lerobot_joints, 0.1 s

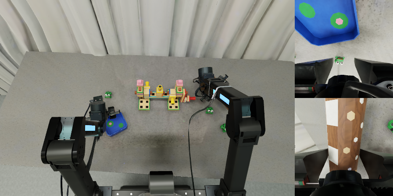R joints 3 131 87 -23 38 -36, 494 -329 104, 33 -59 -74, -40 62 -67, 62. L joints 0 114 40 22 -5 -10, 397 269 68, 61 11 -79, -19 98 -1, 48. Camera 55 30 936, 43 1 -90, -1 -100 -2
{"right_j1.pos": 3.1, "right_j2.pos": 131.3, "right_j3.pos": 86.8, "right_j4.pos": -23.2, "right_j5.pos": 37.9, "right_j6.pos": -36.2, "right_grip.pos": 73, "left_j1.pos": 0.1, "left_j2.pos": 113.8, "left_j3.pos": 39.5, "left_j4.pos": 22.1, "left_j5.pos": -5.4, "left_j6.pos": -9.7, "left_grip.pos": 57}

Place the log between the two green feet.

{"right_j1.pos": 4.5, "right_j2.pos": 123.8, "right_j3.pos": 75.0, "right_j4.pos": -14.4, "right_j5.pos": 38.0, "right_j6.pos": -41.4, "right_grip.pos": 24, "left_j1.pos": 2.6, "left_j2.pos": 120.0, "left_j3.pos": 45.6, "left_j4.pos": 26.1, "left_j5.pos": 0.6, "left_j6.pos": -1.8, "left_grip.pos": 59}
